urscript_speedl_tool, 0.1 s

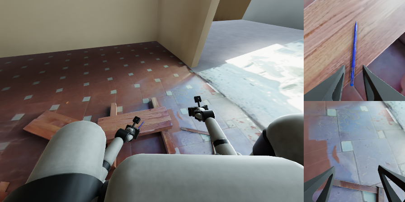R 352 627 512, 15 67 73, 98 -22 0, 89. L -115 728 382, 22 83 52, 89 4 -46, 36. Base. Camera 854, 1 72 69, 100 -1 0

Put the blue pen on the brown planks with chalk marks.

speedl(in_tool([0.000, 0.000, 0.000, 0.00, 0.00, 0.00]), a=5) # right
rq_move(3) # right
speedl(in_tool([-0.012, 0.001, 0.008, 0.00, 0.00, 0.00]), a=5) # left
rq_move(150) # left
set_base([0.000, 0.000, 0.00])
